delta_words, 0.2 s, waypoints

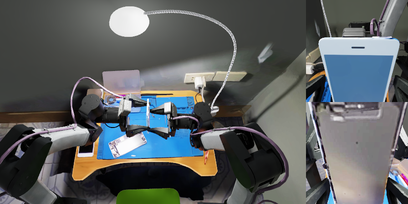R -6 668 282, -100 1 4, 4 1 100, 70. L -22 625 282, 100 0 -1, -1 -1 -100, 89. Camera 834, 0 88 47, 100 0 0

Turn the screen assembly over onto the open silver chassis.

R right 0 tipaway 0 close 4 L up 1 away 3 ccw 1 open 1
